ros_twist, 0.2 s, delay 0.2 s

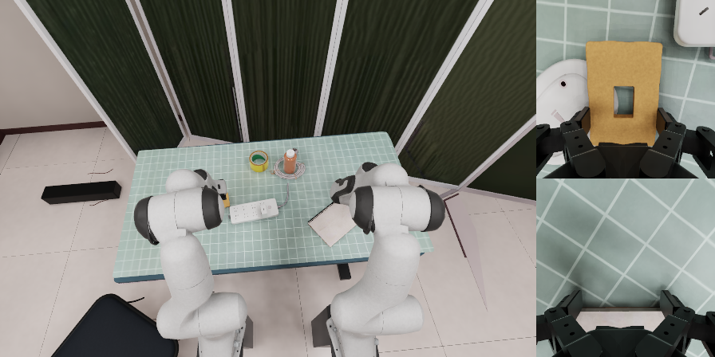R 498 -340 9, -1 0 -100, -79 -61 1, 85. L 535 331 21, 18 3 -98, -97 -18 -18, 68. Camera -98 39 1238, 53 2 -85, -1 -100 -3

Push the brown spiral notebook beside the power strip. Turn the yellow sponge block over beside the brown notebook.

right_twist: {linear: {x: -0.102, y: 0.102, z: 0.004}, angular: {x: 0.01, y: 0.02, z: -0.36}}
right_gripper: {position: 0.085}
left_twist: {linear: {x: -0.027, y: -0.024, z: 0.101}, angular: {x: -0.01, y: -0.01, z: 0.00}}
left_gripper: {position: 0.027}
